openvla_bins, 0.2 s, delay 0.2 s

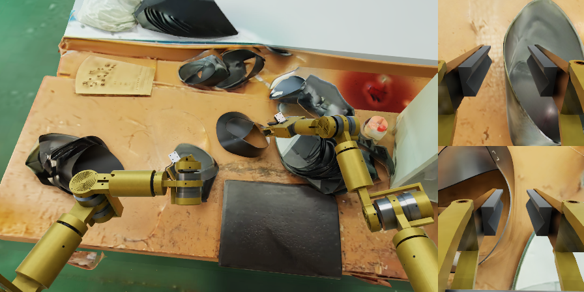R 186 -73 1297, -32 -5 95, 84 -47 26, 27. L -148 80 1179, -20 8 98, 84 -50 21, 41. Camera 1179, 2 -47 -88

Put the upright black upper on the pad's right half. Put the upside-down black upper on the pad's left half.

128 128 128 127 127 129 0 127 128 128 129 128 128 0
